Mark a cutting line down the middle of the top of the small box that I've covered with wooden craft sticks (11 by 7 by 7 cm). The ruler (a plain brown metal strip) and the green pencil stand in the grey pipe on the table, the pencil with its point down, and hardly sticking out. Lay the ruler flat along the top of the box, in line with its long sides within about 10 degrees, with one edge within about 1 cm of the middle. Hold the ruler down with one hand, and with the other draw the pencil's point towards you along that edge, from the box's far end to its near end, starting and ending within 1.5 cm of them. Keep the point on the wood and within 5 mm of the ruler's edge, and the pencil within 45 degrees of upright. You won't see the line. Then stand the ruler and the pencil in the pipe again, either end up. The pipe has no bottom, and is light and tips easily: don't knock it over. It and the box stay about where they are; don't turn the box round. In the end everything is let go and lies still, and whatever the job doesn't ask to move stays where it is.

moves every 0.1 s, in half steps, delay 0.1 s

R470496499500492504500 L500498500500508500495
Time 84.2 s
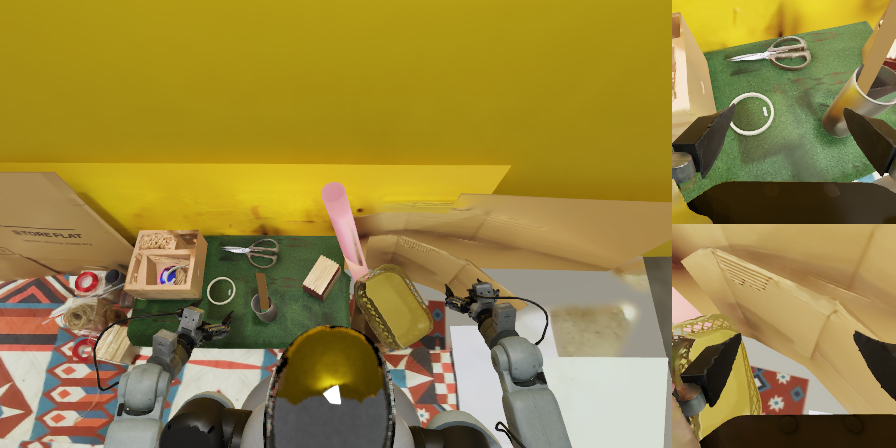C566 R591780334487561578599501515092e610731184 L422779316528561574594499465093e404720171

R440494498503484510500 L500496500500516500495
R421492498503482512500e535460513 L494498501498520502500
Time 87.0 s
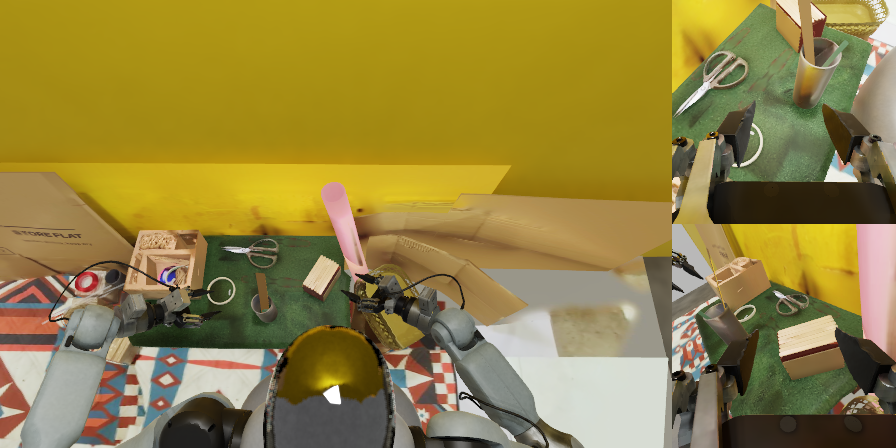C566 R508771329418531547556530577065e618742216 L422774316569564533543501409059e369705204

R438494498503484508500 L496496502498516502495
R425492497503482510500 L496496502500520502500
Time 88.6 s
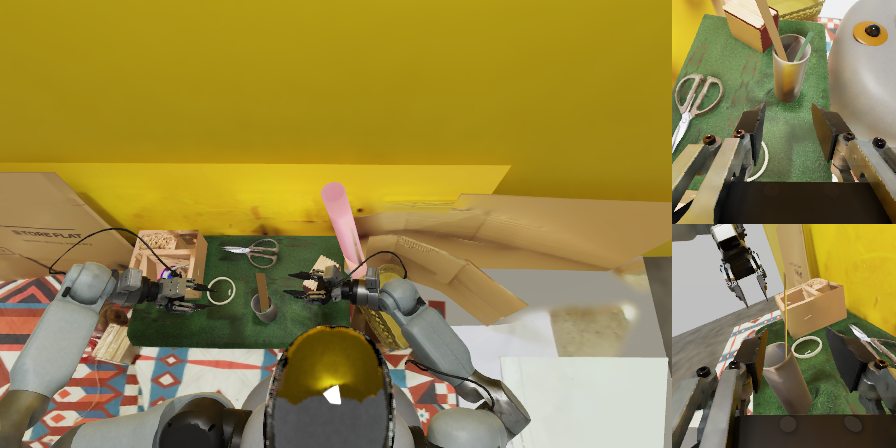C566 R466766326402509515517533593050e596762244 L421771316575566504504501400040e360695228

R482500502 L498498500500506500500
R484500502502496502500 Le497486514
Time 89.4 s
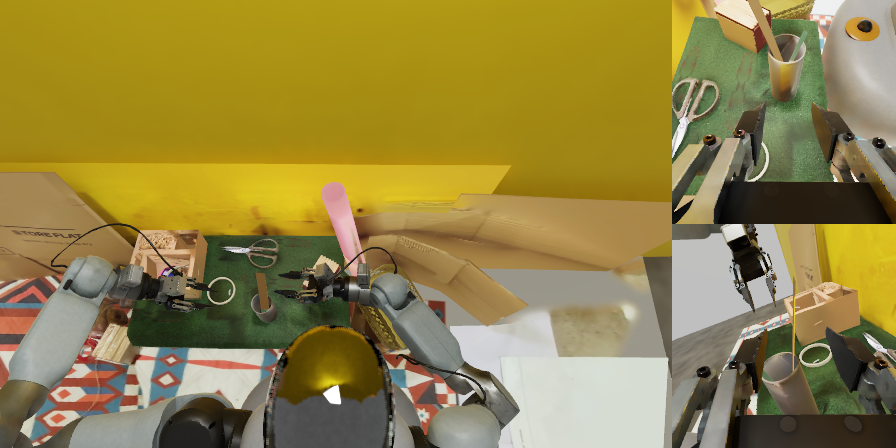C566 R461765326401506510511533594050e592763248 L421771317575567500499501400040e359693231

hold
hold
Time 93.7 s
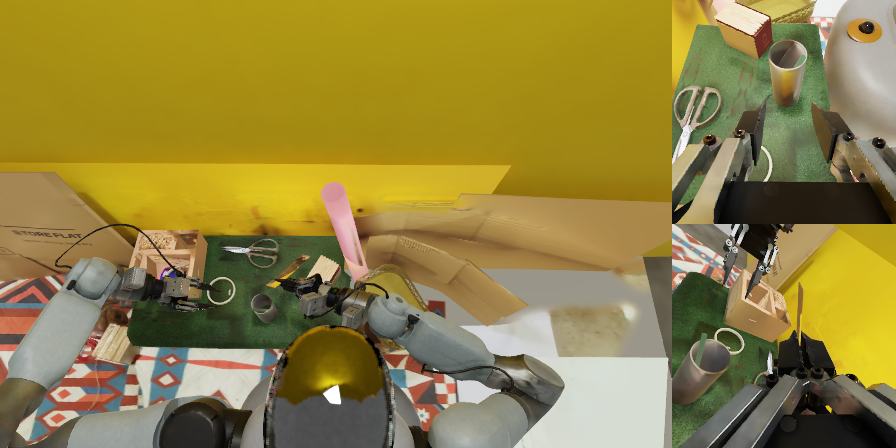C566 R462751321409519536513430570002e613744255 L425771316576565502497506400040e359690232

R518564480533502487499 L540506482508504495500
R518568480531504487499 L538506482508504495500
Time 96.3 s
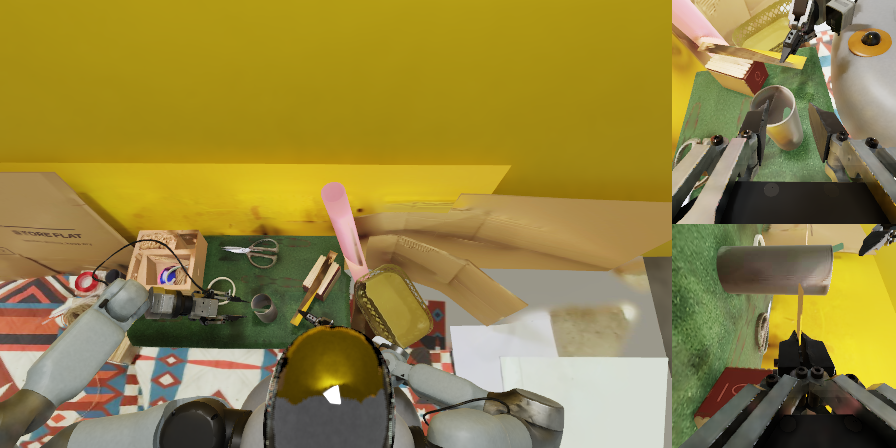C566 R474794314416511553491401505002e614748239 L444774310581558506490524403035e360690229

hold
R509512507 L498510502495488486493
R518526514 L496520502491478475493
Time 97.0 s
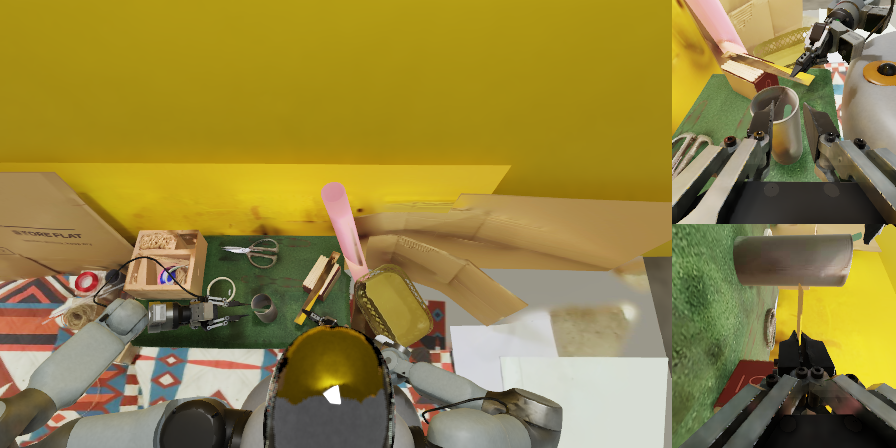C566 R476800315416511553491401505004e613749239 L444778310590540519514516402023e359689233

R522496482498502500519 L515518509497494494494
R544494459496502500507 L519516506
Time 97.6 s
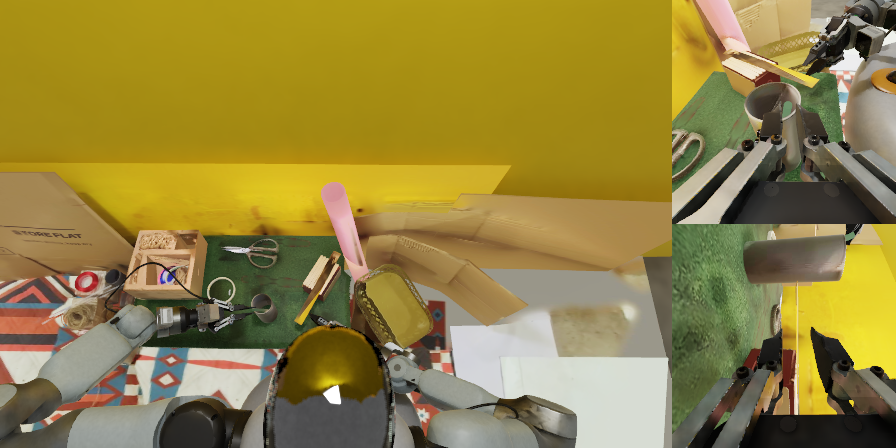C566 R484799312418514556493402516023e618744235 L447781311590538521516514402002e359689236

R513484525467512509500 L492456501499500506500
R511482527469510509505 L494430505500500502500
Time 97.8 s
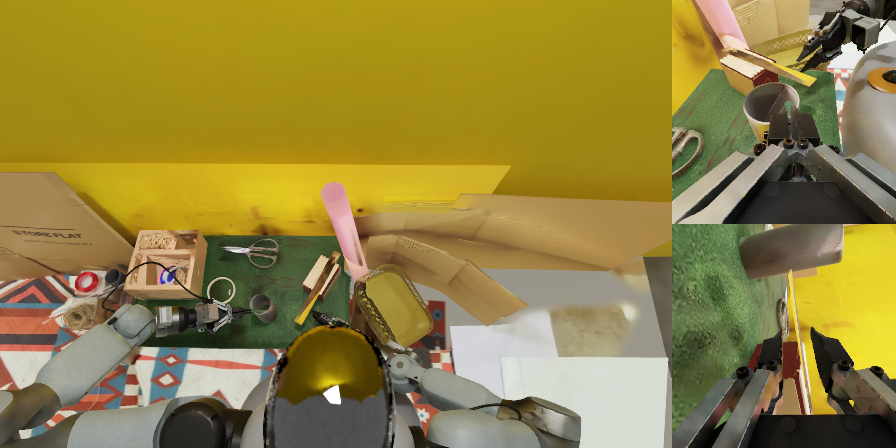C566 R485798314420519557498404529023e619743234 L446778310589541520516513402002e359690231

R508484523473510509505 L494422505500500502500
R508486521481508506500 L497434506e512516442
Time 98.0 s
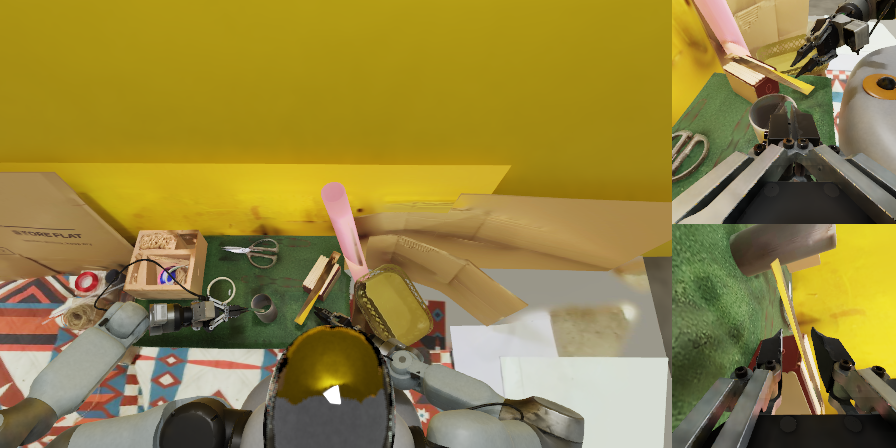C566 R486797316422523558502408539027e619742234 L445771310589542519516512402002e361691223

R508488519481508506500 L497436506502500502498
R510488521479508506500 L496430504
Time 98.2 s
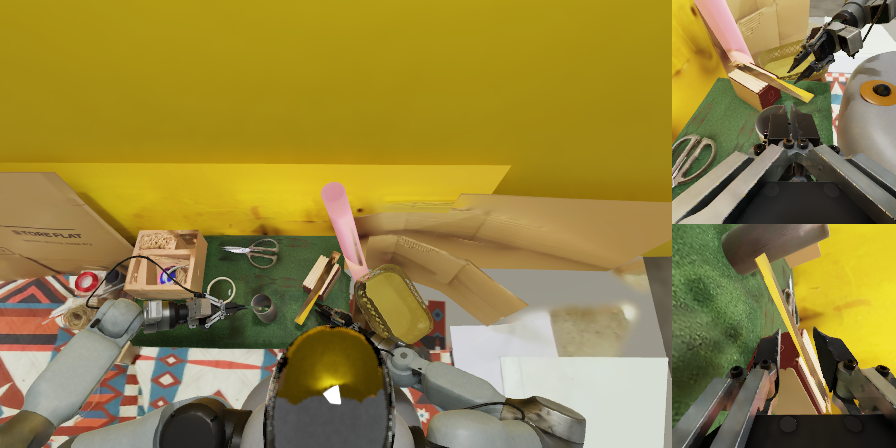C566 R487797317423526558505411546028e620742234 L445765310589542519515512402002e362693218

R508486523478508504500 L495424507500498502498
R509486525478508504500e500502496 L494424505
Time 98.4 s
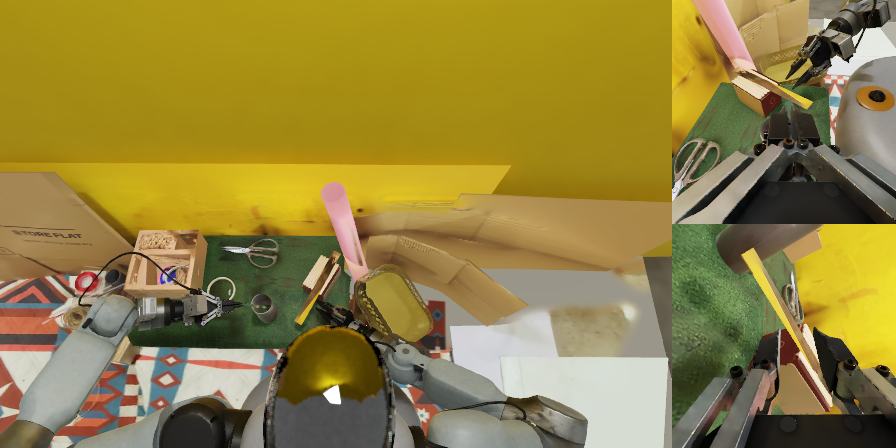C566 R487796319424530558508416554028e620741234 L444758311588543519516511402002e363694214

R508484523479510506500e497502494 L494422505500500502498
R508488521479510508500 L494426505
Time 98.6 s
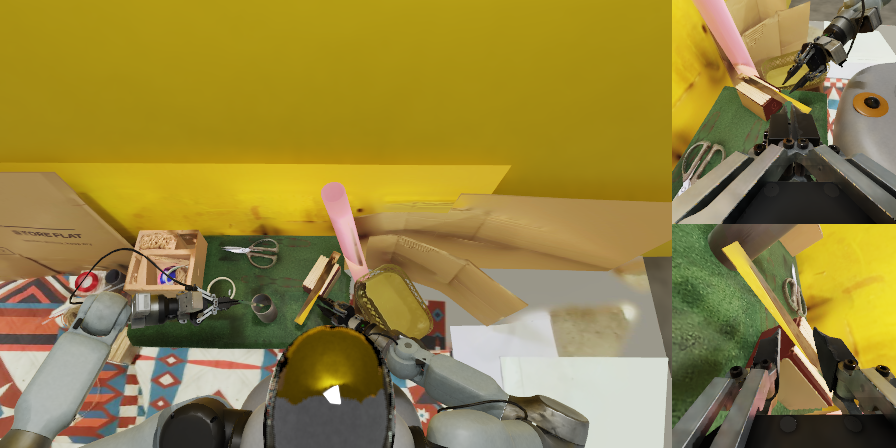C566 R489795322425533558511421560028e620741234 L443750311588544519516510402002e364694211

R508488521473510509506 L518444516509508505498
R511486529469512507506 L541460528513516507498
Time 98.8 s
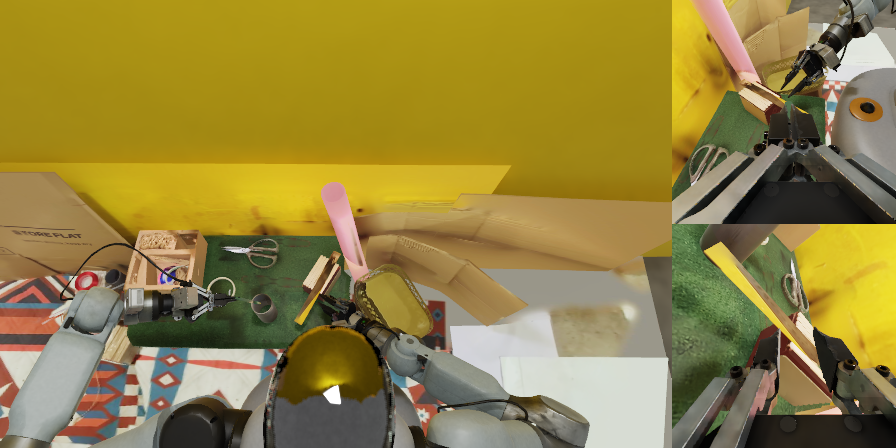C566 R489795323426537556516428568029e620741235 L444745312588545519514513402002e364695212

R509478533473512509506 L560480534517522508498
R509480529475510509500 L564496536519522508498
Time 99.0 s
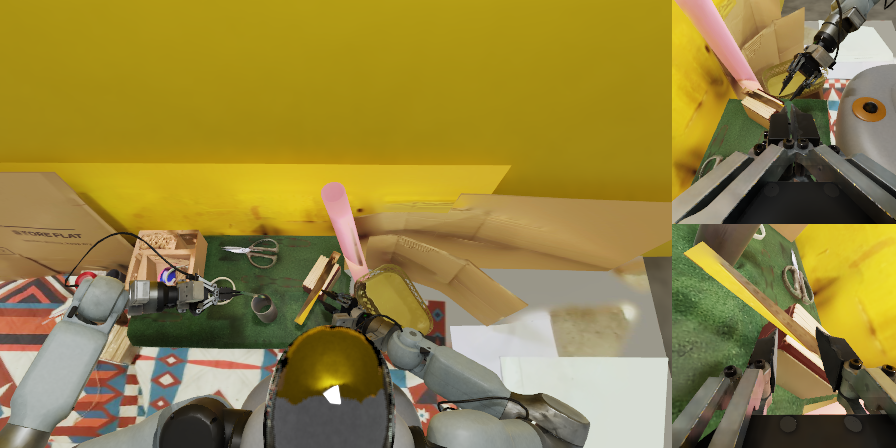C566 R490793326428541555521437574034e620742236 L450742315587546515506519402002e362694219

R508488523479508506500 L553504527513518505498
R509486525479508506500 L553506527513518505498
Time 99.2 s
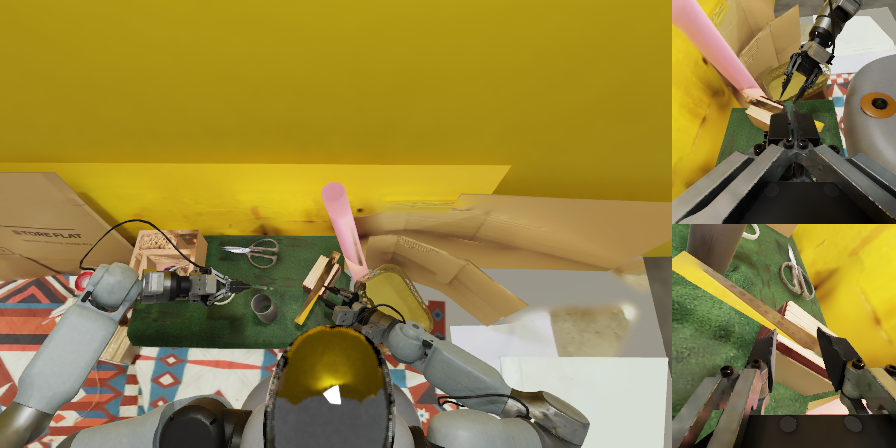C566 R491792328428544554525444579035e619742237 L456743318587547511499524403002e360693227

R508486523475510507500 L556512535517520506498
R508484523480508504500 L547510529513516507498
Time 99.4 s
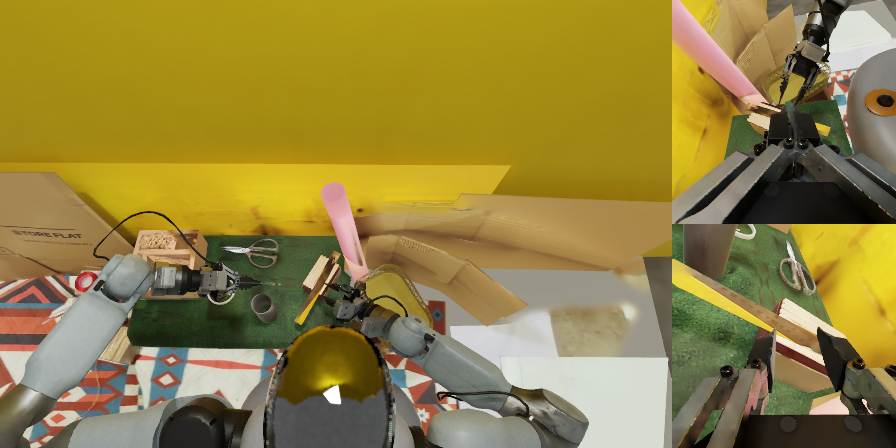C566 R492792330429548552529453583035e619742238 L462744321587549507491529405002e359691235

R506484523481508506500 L543516530513514507498
R509488525475510507500 L552522535515518507498
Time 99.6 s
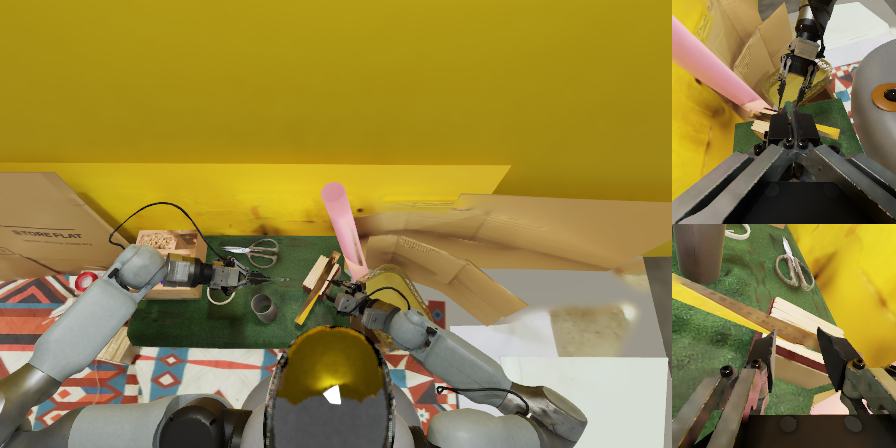C566 R493790331429551549532460586035e618743239 L466745323586551505486533407002e359689244

R509490525481508506500 L545518528511516505498
R507494525481508506505 L541524528511514505498
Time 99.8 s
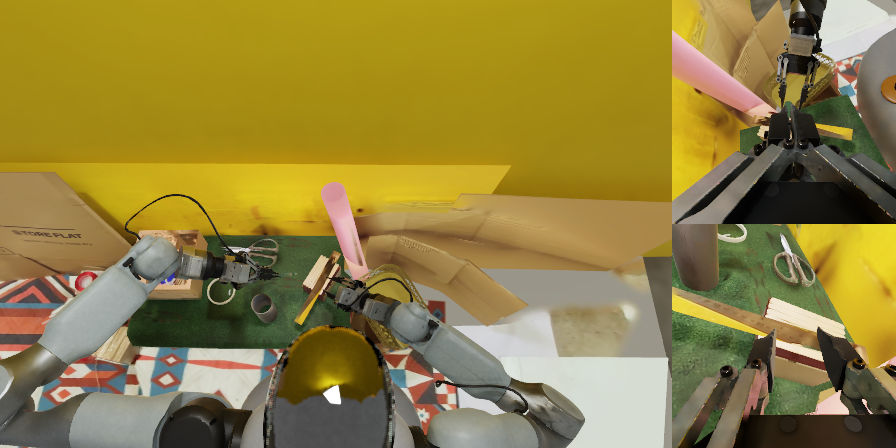C566 R493789334430553547535468588035e617744241 L471747326585552502479537409002e360687252

R506504523473510507505 L546532534513516507498
R504500524480510504500 L541528524511514505498
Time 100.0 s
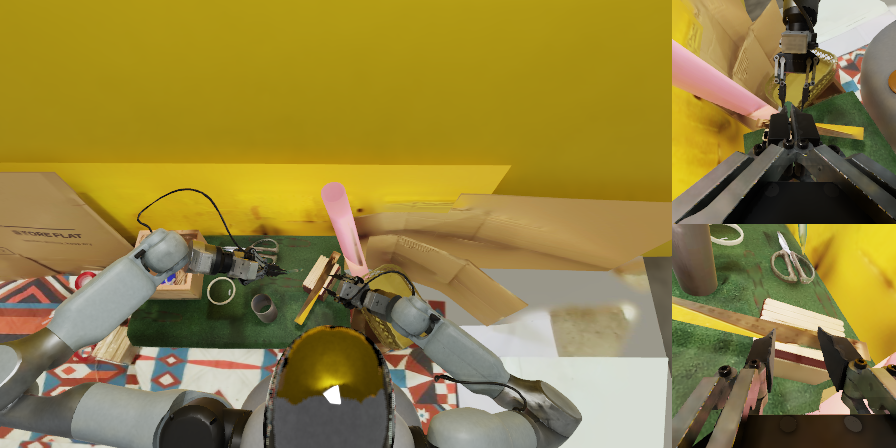C566 R494790335430556544538478590039e616745243 L476750329584554499473541413002e361685260

R500510524480510504500 L537528526511514505498
R496518519477508506500 L539532528511514505498
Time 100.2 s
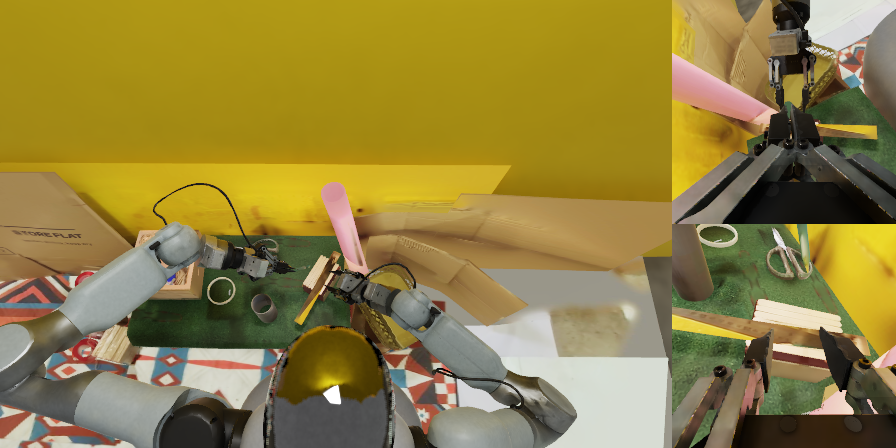C566 R494791337430558542542485590040e614747245 L479753331583555497468544416002e363684268

R498518522481508506500 L541526528511514505498
R500518518486506503500 L528524523508510503498
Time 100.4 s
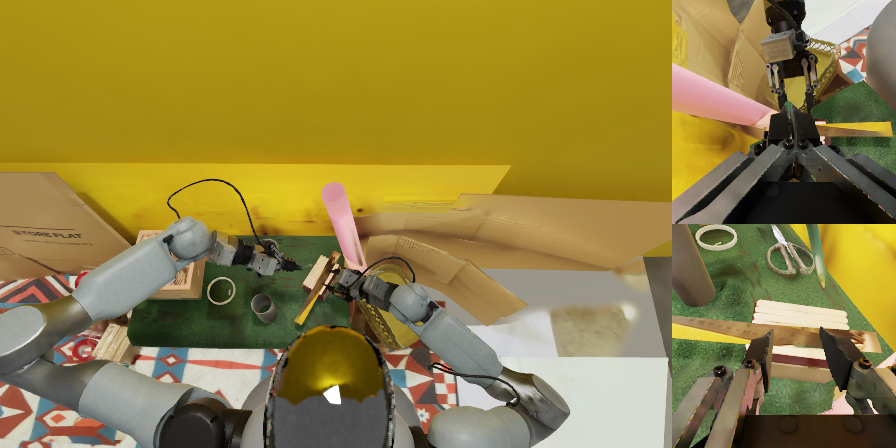C566 R493792339430559540544492589040e612748246 L484756333582557495463546419002e366683274

R497516512488504503500 L524522520506506503498
R499514510490504501500e502492520 L518520516504504504498
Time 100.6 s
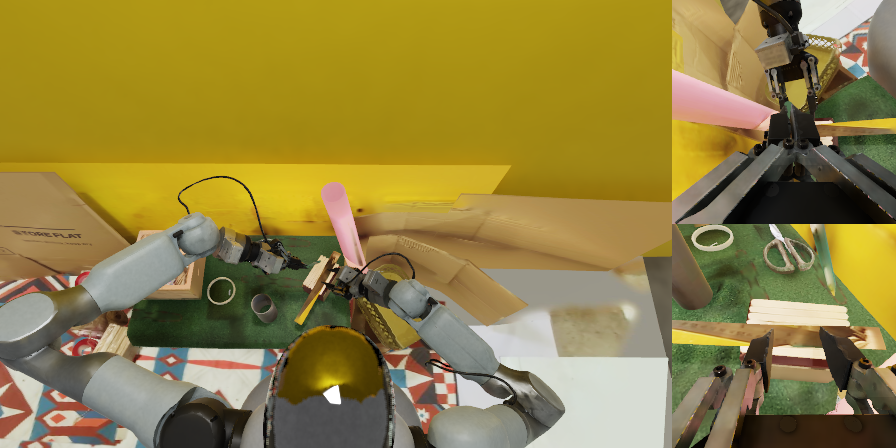C566 R493794340430560538545497589040e611749248 L486758335581558494460548421002e368682279

R501510510494504501500e506488521 L515516513504504502498
R502510504 L509510511
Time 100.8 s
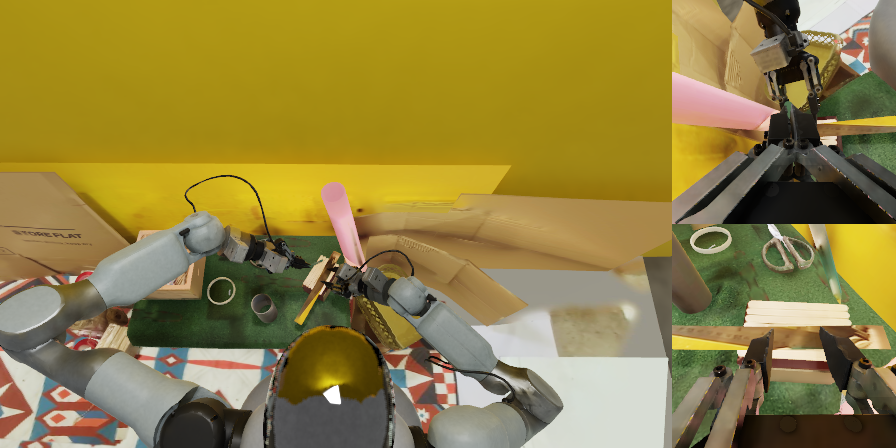C566 R492795341430561538547499588040e611749249 L488760335581558493459548423003e369683281

R502510502 L505508508
R502508500 L503510506
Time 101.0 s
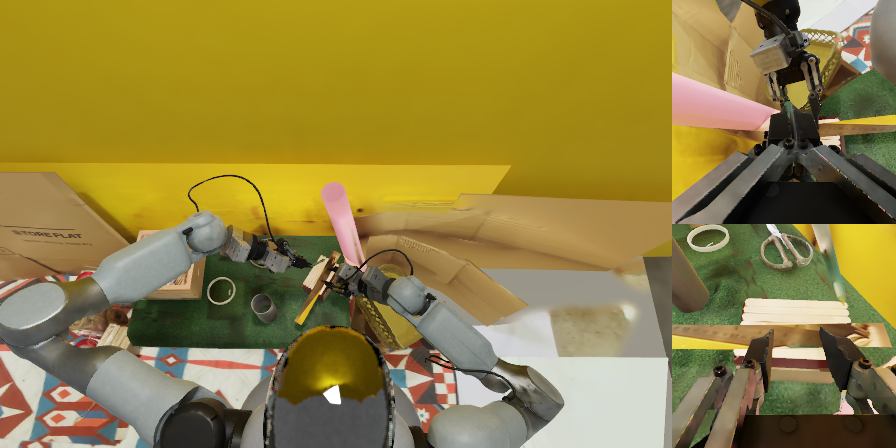C566 R493796341430561538547499588040e611748250 L488761336581558493459549423003e370683282

R502508500e511486513 L502512504
R500508500e512482515 L502514504
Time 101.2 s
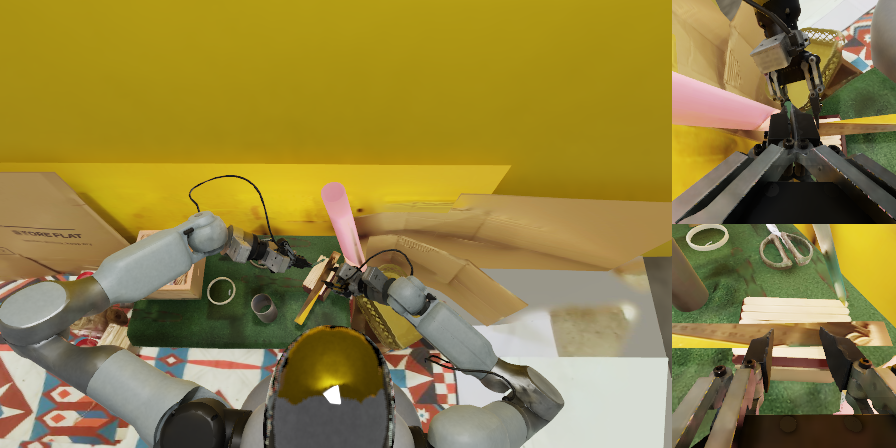C566 R492796341430561538547500588040e612747251 L488762336581558493459549423003e370683282

R504510502498500498500 L502512504502502500498
R502508500 L500510504
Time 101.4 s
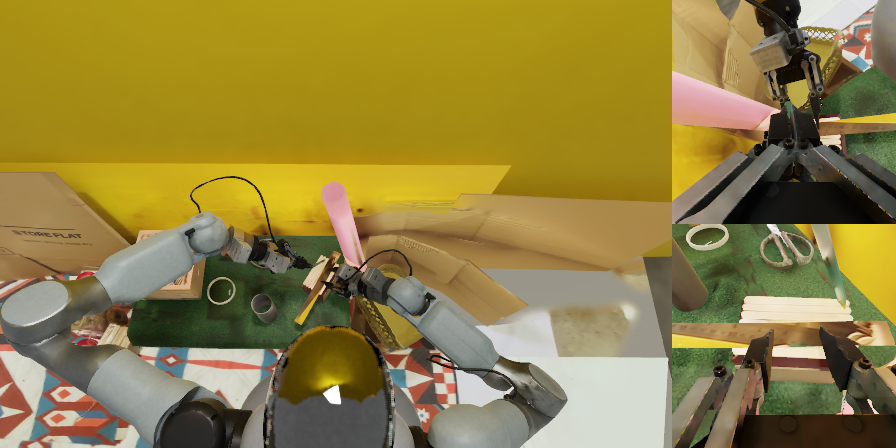C566 R492796341430561537547500588040e612746252 L489763336581558493458549423003e370683283

R504508500 L500506504
R504508500e505492506 L500502504
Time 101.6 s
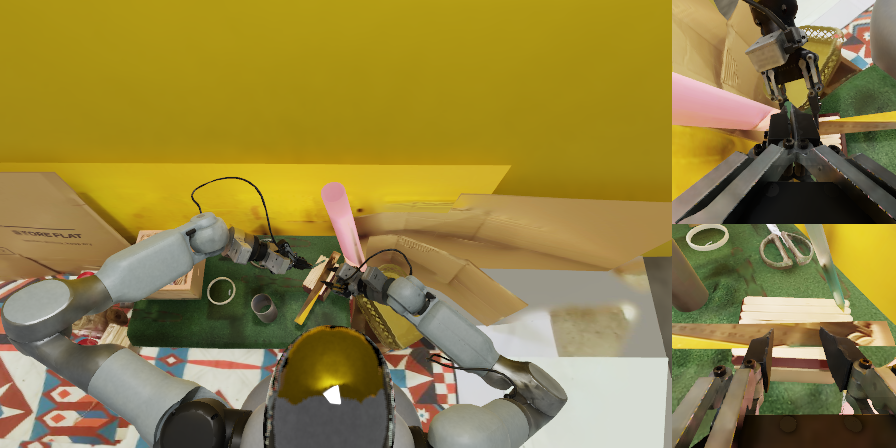C566 R492797341430561537547500588040e613746252 L488764336581558493458549424002e370683283

R504508500
R504508500 L502500504
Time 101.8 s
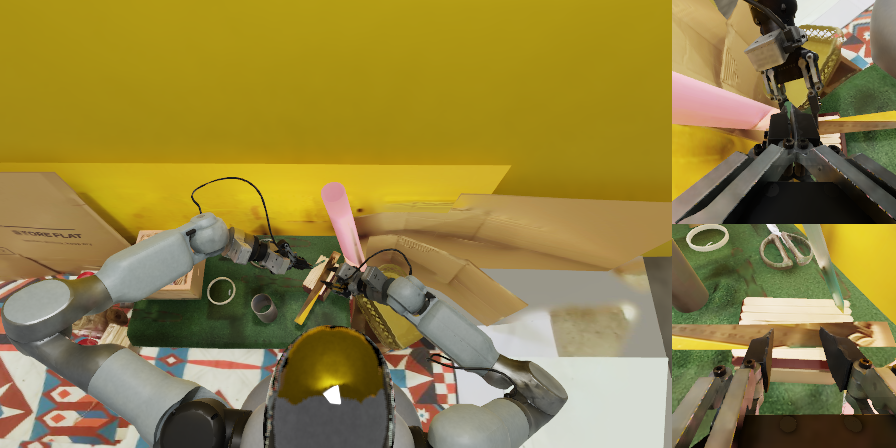C566 R492797342430561537547500588040e613746252 L488764336581558493458549424002e370683283

R504508500 L502500504
R504508500 L502500504
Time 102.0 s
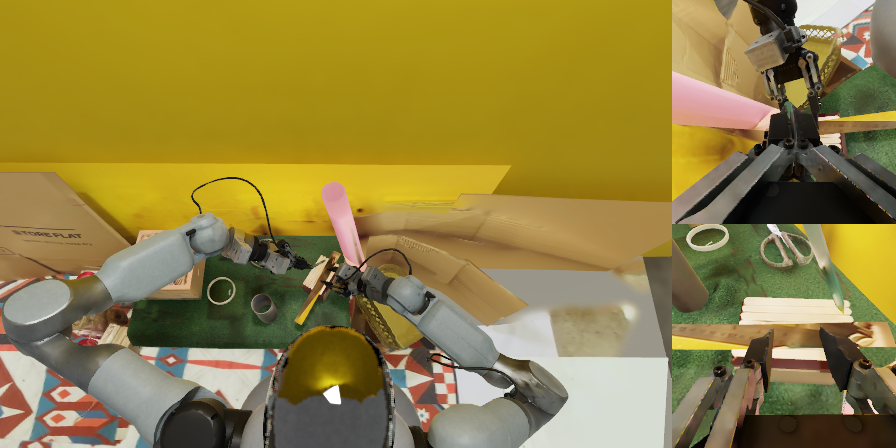C566 R492797342430561537547500588040e613746253 L489764336581558493458549424002e370683283

R504508500
R504506500
R504506500
R504506500
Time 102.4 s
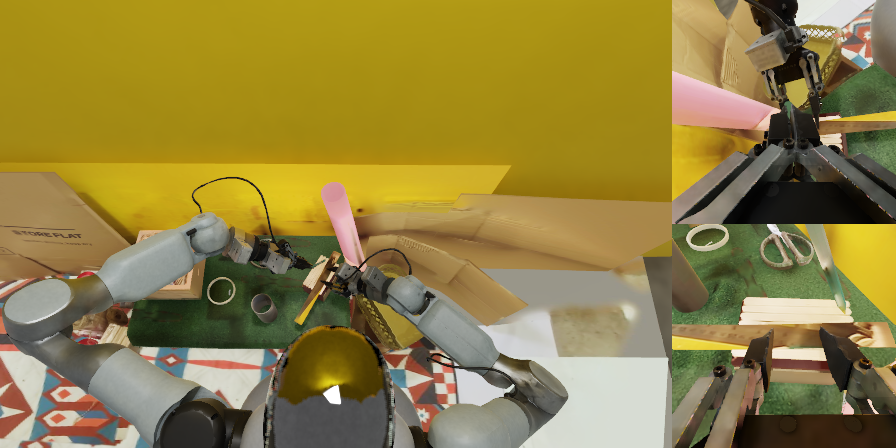C566 R492797342430561537547500588040e613746253 L489764336581558493458549424002e371683284

R504506498
R504506498
R504506500
R504506500 L507502505
R504506498 L513506509
R504506498 L508508501
